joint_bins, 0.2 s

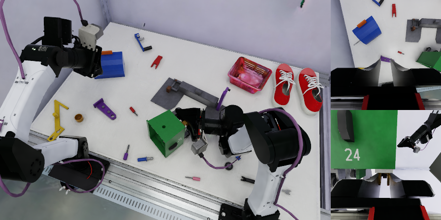R joints 31 113 31 79 -71 -92, 249 19 115, -21 98 -2, 2 3 100, 21. L joints 14 58 61 -49 16 16, 268 330 219, 72 -12 -68, -16 -99 0, 30. Camera -153 -67 800, 50 17 -85, 33 -94 1

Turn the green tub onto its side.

128 131 127 133 128 130 0 128 128 128 128 128 128 86
